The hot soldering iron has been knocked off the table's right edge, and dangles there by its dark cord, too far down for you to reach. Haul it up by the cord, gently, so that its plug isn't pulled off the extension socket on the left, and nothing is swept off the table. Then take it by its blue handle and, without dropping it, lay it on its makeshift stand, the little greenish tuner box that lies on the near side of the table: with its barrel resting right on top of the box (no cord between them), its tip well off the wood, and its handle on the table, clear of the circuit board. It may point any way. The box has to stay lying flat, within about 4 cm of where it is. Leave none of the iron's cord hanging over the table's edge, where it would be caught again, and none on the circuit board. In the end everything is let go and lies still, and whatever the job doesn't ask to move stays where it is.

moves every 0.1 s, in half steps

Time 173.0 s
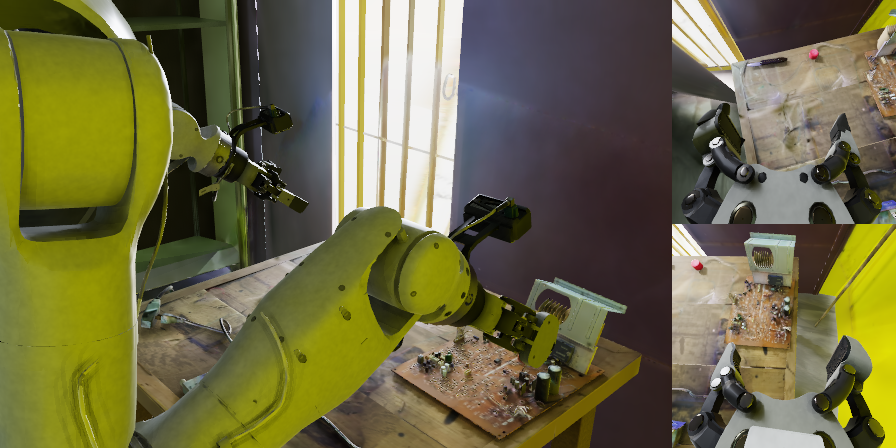C521 R546599423559559556569499428121e452593343 L479593524573557537545500411121e371589462

L501504491501504503460
L500506481500506504460
L501514458501514510460
L499520438501520513460
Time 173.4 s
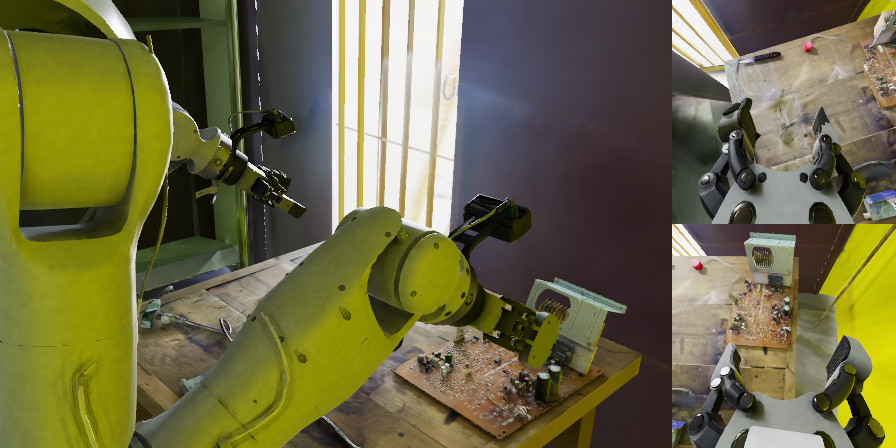C521 R546599423559559556569499428121e452593343 L479595518573561532539502408069e370589462

L499524431502522515460
L500524429502524515471
L501520439501520513486
L499522438501520513500
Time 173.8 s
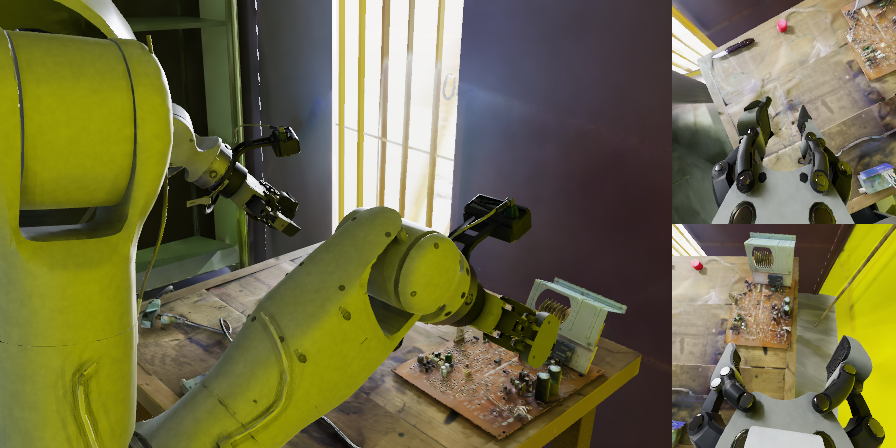C521 R546599423559559556569499428121e452593343 L479600504570568522524506403033e368588462

L498524432502522515500
L498520440501520513500
L501518439501520513500
L500522433502522515500e501498524
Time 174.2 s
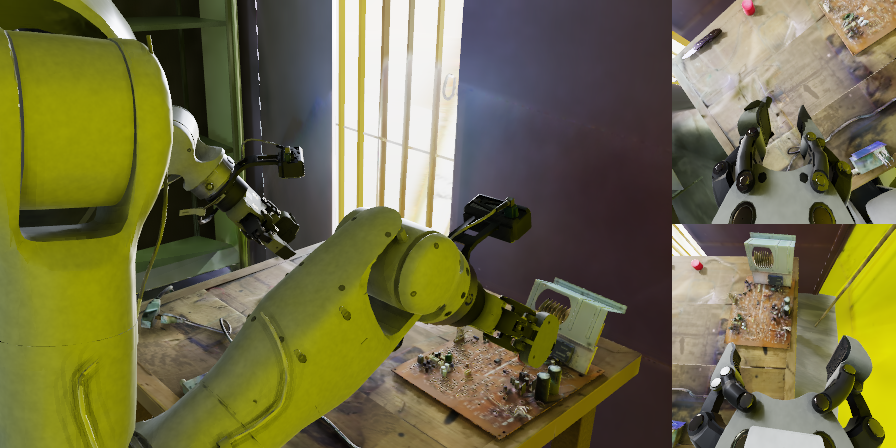C521 R546599423559559556569499428121e452593343 L478604493566574513511508401033e367588463

L503518440501520513500e502498527
L502518442503520514500
L502522435503522514500
L503520440501522513500
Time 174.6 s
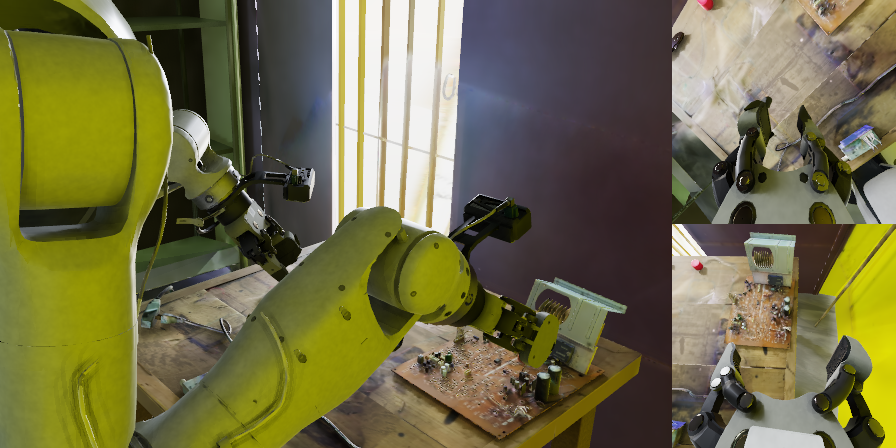C521 R546599423559559556569499428121e452593343 L478609479558581504493510401033e369588467

L501522439501520513500
L503520433501522513500e523500524
L502520437501520513500e522498528
L501520443503522514500
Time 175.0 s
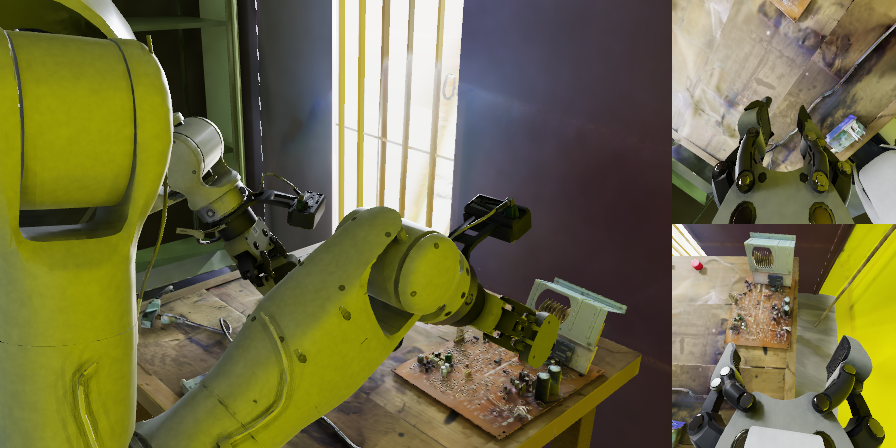C521 R546599423559559556569499428121e452593343 L478613466550586497477510403033e374588472

L500522433502524515500
L502518442501520513500
L504522450505520515500e552470600
L505528444505524515500e567466588
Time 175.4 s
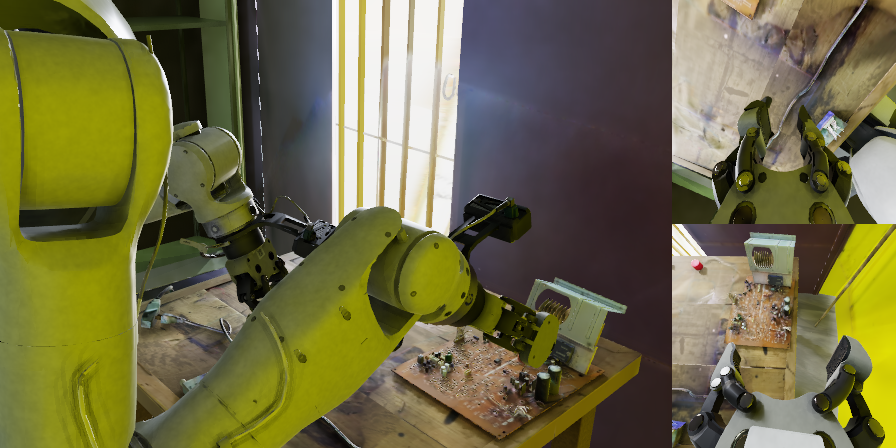C521 R546599423559559556569499428121e452593343 L478618453540591490463506407033e382585484

L506526454507522512500
L511532457504520512500
L516536453502522515500e565486513
L517534459501520513500e564482515
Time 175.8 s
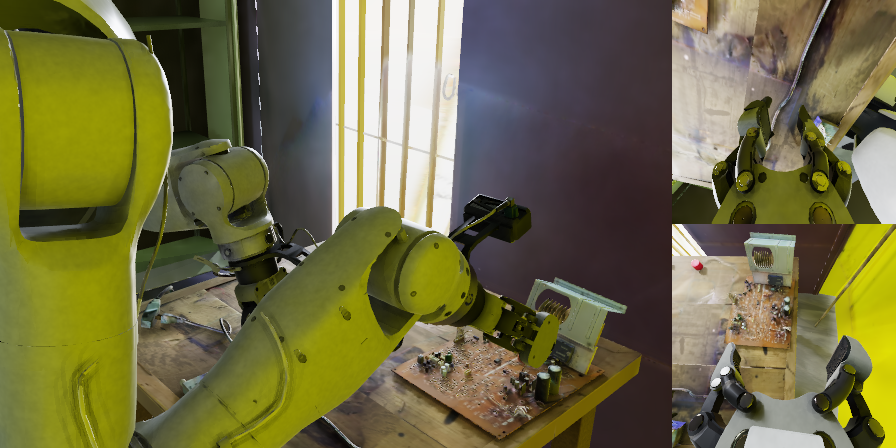C521 R546599423559559556569499428121e452593343 L479624444530594487450504414033e393582489

L513518480503510507500
L510516488501508506500
L512520484501510506500e538480515
L514522485501508506500e543474523
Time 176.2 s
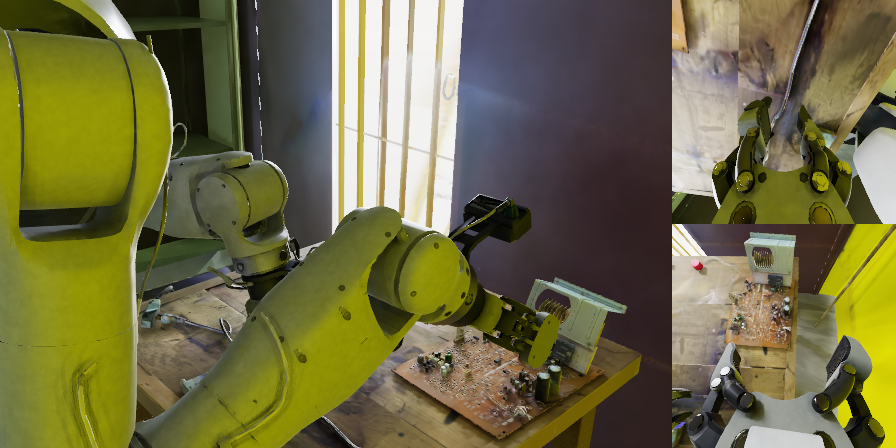C521 R546599423559559556569499428121e452593343 L482629439524596485443501418033e401579491

L512518496504508505500
L508514495502506504500
L506510490501504503500
L508510491501504503500e530476519
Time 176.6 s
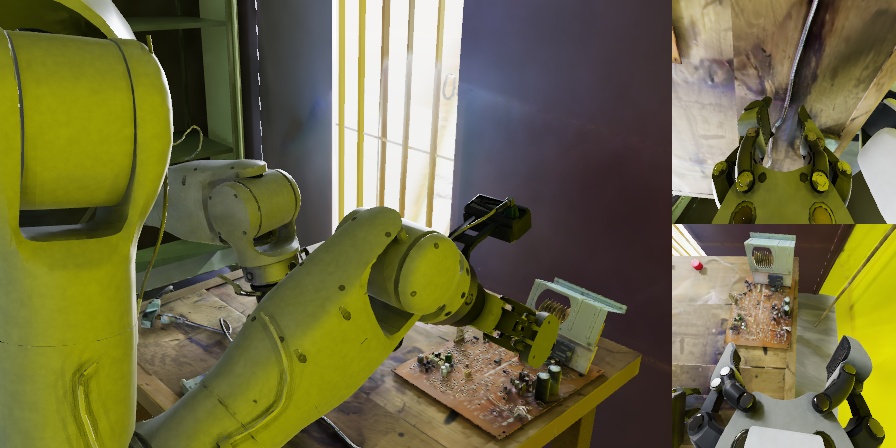C521 R546599423559559556569499428121e452593343 L483631437520597484440500420033e406577492

L508510491501506503500e536468525
L510512504503506502500
L504510500
L501504498
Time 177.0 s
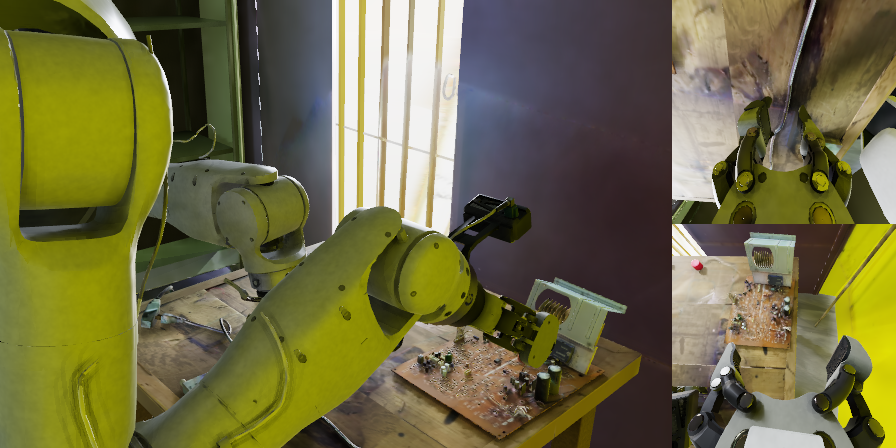C521 R546599423559559556569499428121e452593343 L485633437519597485437500422033e410573495

Le511488509
Le510486511
L501500506
hold
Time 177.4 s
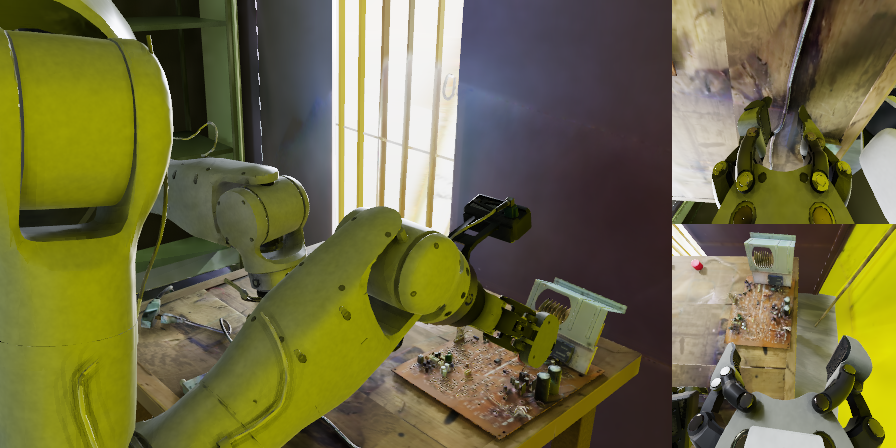C521 R546599423559559556569499428121e452593343 L485633437519597484437500422033e411572496

hold
hold
hold
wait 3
L500504500
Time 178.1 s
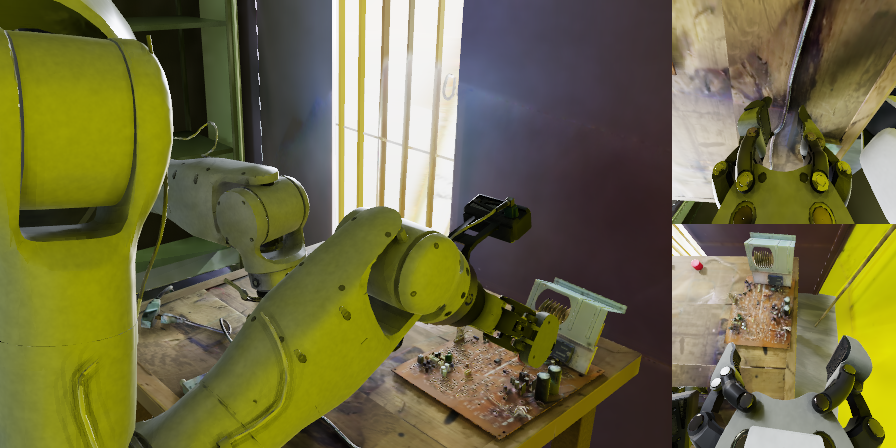C521 R546599423559559556569499428121e452593343 L485633437519597485437500422033e411571496

L503510499
L503514499e513486509
L502514497e517482511
L501510503
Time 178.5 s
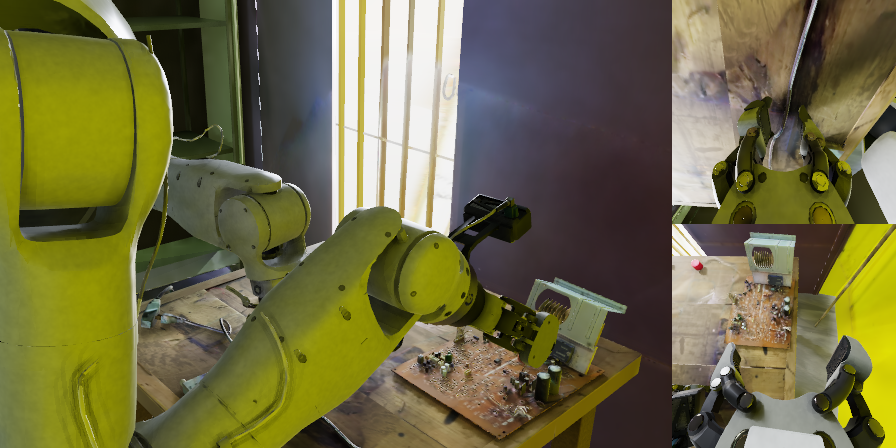C521 R546599423559559556569499428121e452593343 L485636437519597484437500422033e413570497

L500510500
L501508498
L501508498
L500508496
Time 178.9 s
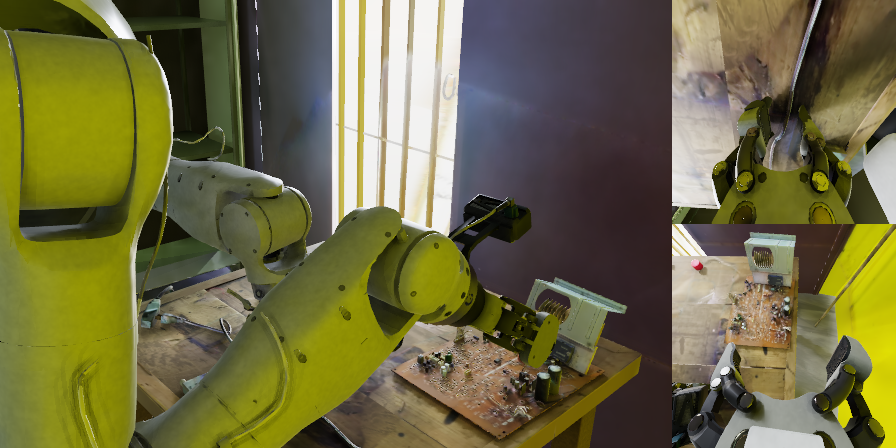C521 R546599423559559556569499428121e452593343 L486637437519597485437500422032e413569497

L499508497
L497504498501500503468
L496504500501500503468
L493504496499502502481
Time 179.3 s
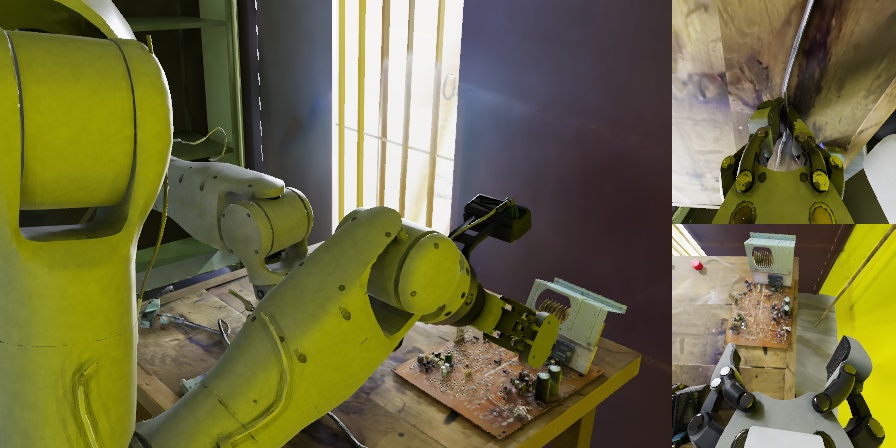C521 R546599423559559556569499428121e452593343 L486637437519597485437500422004e414570497

L497504498
L497502498
L497502498
L497502498
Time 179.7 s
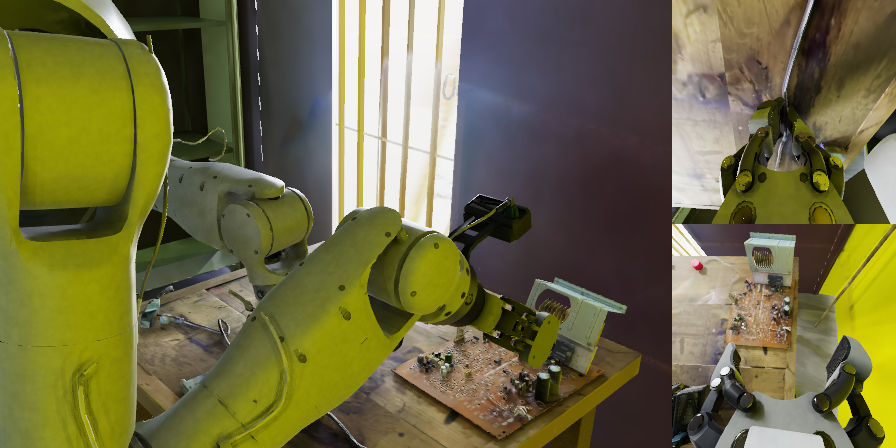C521 R546599423559559556569499428121e452593343 L486637437519597485437500422004e414570497

L497504498
L497504498
L497504498
L500500500
hold
